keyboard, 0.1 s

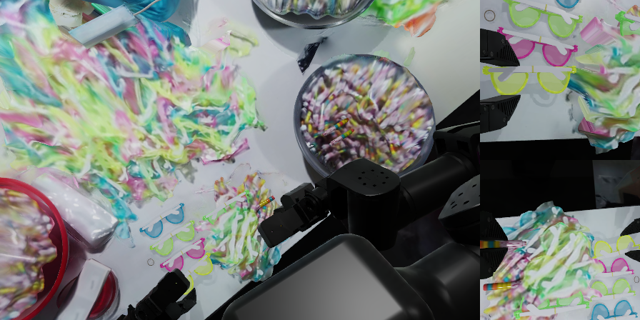R 97 966 21, -21 95 -21, -53 7 85, 9. L -136 1046 -127, 23 95 21, 69 0 -73, 39. Camera 1090, 0 98 17, 100 0 0

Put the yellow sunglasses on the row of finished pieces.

R> a3 f9 s2 x9 L> r11 x13
